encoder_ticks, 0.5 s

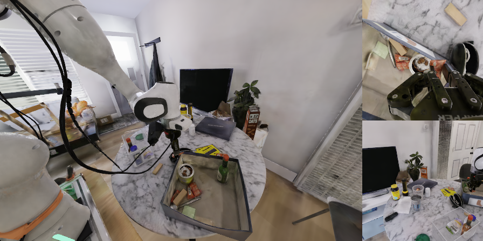R joints 34 6 -50 -147 5 151 18, 427 -134 166, -3 -3 -100, 62 79 -4, 23. Camera 156 -430 567, 66 59 -47, 63 -77 -8
2439,2115,1479,377,2109,3769,2248,23

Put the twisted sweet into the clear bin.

2484,1990,1511,305,1963,3769,2444,0
